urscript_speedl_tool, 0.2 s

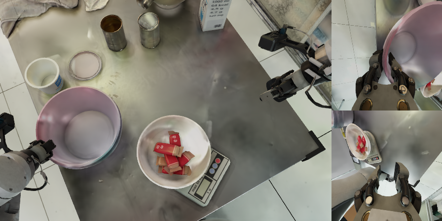R 249 622 266, -51 86 -7, 70 46 55, 37. L -306 715 162, 1 86 51, 81 -30 50, 6. Camera 796, 0 94 34, 100 0 0

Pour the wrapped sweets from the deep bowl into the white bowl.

speedl(in_tool([0.000, 0.000, 0.000, 0.00, 0.00, 0.00]), a=5) # right
rq_move(174) # right
speedl(in_tool([0.000, 0.000, 0.000, 0.00, 0.00, 0.00]), a=5) # left
rq_move(175) # left
